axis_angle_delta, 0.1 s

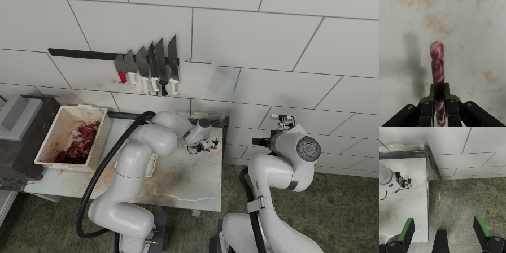R 353 -313 557, 51 0 -86, 0 -100 0, 91. L 530 -30 58, 2 3 -100, -99 13 -1, 16. Camera -92 -1 1356, 52 4 -85, 10 -100 2

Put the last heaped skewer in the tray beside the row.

right gripper: 9.1
left position: -0.7 0.4 1.0; rotation: 0.33 0.90 0.30 1.0; gripper: 0.0
